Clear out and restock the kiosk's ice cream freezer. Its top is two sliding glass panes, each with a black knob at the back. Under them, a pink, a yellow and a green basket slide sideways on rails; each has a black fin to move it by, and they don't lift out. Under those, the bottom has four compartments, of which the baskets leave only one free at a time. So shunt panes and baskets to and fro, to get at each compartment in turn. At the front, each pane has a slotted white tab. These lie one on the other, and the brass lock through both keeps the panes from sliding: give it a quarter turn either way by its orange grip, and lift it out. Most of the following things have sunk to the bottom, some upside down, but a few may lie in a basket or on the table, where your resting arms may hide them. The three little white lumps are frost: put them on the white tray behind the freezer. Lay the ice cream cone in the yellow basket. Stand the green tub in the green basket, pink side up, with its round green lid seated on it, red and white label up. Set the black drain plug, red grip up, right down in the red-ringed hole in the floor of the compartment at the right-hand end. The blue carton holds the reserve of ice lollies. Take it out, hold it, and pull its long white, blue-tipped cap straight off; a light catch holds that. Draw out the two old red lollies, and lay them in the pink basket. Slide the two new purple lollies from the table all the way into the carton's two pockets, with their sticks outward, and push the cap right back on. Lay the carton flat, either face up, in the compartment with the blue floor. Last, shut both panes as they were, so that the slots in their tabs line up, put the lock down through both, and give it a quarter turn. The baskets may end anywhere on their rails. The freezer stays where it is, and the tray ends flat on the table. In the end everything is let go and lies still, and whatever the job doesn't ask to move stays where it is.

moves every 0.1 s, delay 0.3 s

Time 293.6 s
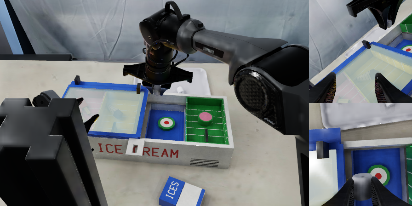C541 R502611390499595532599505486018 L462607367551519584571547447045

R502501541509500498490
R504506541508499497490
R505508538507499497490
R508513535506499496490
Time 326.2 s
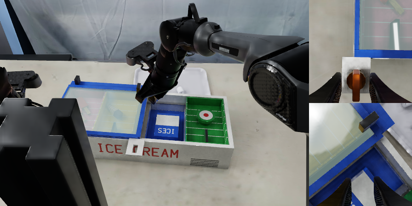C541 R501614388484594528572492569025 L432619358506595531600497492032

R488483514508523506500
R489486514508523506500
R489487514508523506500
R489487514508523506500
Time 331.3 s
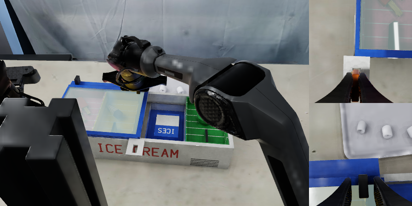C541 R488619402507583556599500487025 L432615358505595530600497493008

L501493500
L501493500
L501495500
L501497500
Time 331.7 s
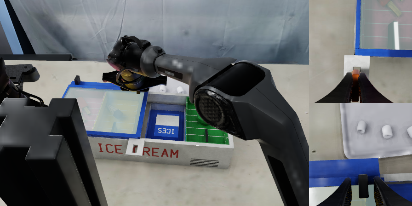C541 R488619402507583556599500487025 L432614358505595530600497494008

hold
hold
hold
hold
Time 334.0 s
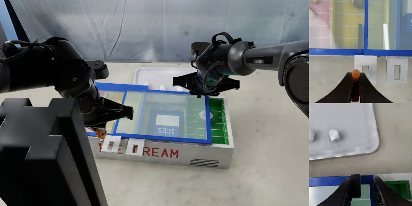C541 R535618397507583556599501487025 L472610354507595532600495492008

R519501499 L515507499
R511501499 L514507499
R506501500 L513507500
R505501500 L511507500
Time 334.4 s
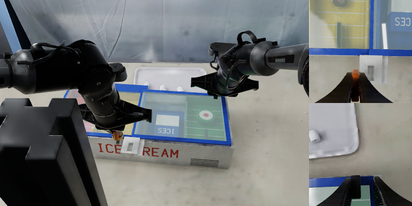C541 R545618396507583555599500487025 L480611353507595532600495492008

R505501500 L509507500
R505501500 L508507500
R505501500 L507506500
R504501500 L507506500
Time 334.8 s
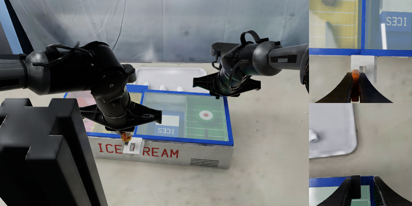C541 R546618396507583555599500488025 L484611352507595531600495492008

R502501500 L506506500
L503506501
L500506501
L499506501
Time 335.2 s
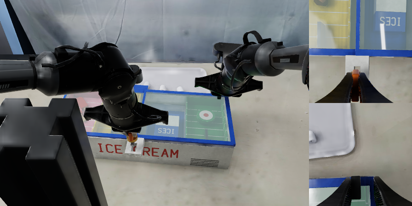C541 R547618396507583556599501487025 L488611352507595532600495492008

L499506501
L499506501
L499505501
L499503501
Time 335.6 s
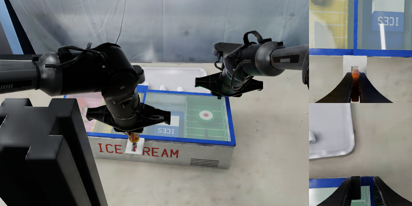C541 R547618396507583556599501487025 L489611352507595532600495492008

hold
hold
hold
L499502499
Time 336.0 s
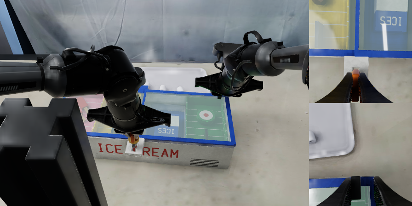C541 R547618396507583556599501487025 L489613352505595532600497493008

L499505499
L499508499
L498510498
L500511499
L503511500
L504509500
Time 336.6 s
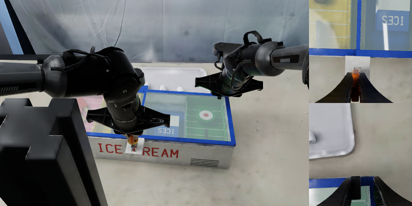C541 R547618396507583556599501487025 L488614352504595531600498494008

L503511500
L502514499
L500515499
L499511499
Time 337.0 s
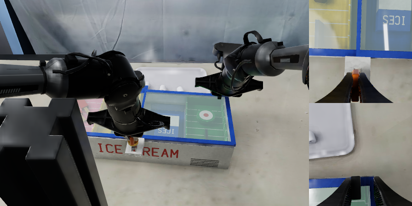C541 R547618396507583556599501487025 L488615352504595532600497494008

L500507499
L500504500
L500503500
L500503500
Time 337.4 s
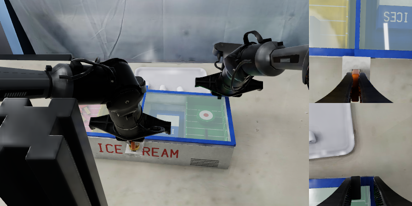C541 R547618396507583556599501487025 L489618352504595531600498494008

L500503500
L500503500
hold
hold
hold
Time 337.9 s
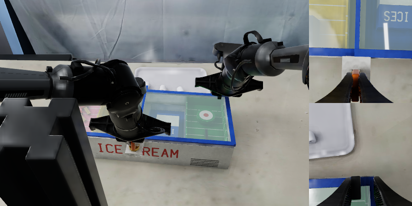C541 R547618396507583556599501487025 L489619352504595531600497493008

R497487493 L500501499500506500493
R493474487 L500501499500512500493
R492469485 L500501499500515500493
R493470476 L500501499499516500493
R494474471 L500501499499515500493
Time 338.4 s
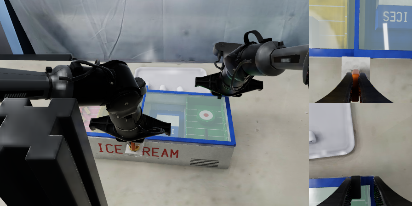C541 R547618396506583556599501487025 L489619352505595532600497493008

R494479468 L499501499499514500493
R494489478 L499501498498509500493
R494492481 L499501498498508500493
R494493481 L499501498498507500493
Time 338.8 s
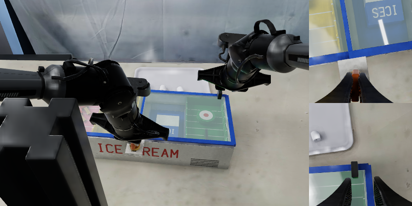C541 R547608388508582556599501485025 L489619352511594531596498472008

R494492480 L499501498499507500493
R495493483 L499501498499506499493
R495494486 L499501497498505499493
R495495488 L499501498498504499493
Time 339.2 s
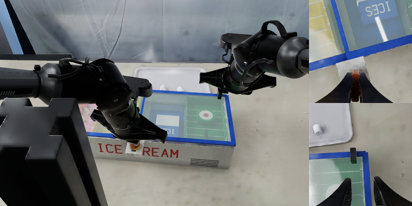C541 R547605382508582556599500486025 L489619353514594530593498463008

R495495489 L499501498498503500493
R495495489 L499501497498503500493
R494496489 L499501497498503500493
R494497492 L499501497498509500493
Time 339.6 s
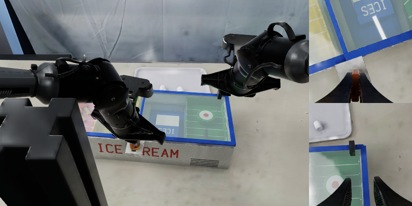C541 R547603378508582556599500486025 L489619353516594529590498457008

R494498495 L499501497499516500493
R494498497 L499501497499521500493
R494499497 L499501497499523500493
R494498497 L500501497498523500493
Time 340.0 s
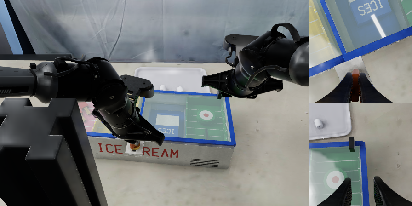C541 R547602376508582556599500486025 L489619353517594528587498451008

R496499498 L500501496498523500493
R498499499 L499501496498523500493
L499501496499523500493
L499501496499523500493
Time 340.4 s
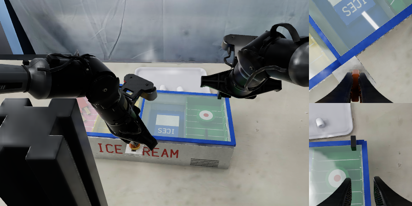C541 R546602375507582556599500486025 L489619353523594523574498433008

L500501496499523501493
L500501496498523501493
L499500496498523501493
L499500496497524501493
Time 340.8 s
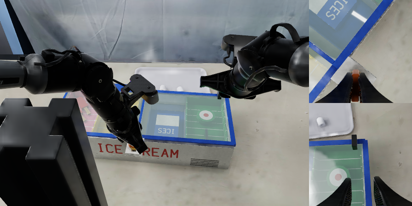C541 R546602375507583556599501487025 L489619353529594516551499414008

L499500497497524501493
L500500497498524501493
L500500497498524501493
L500500496498524501493
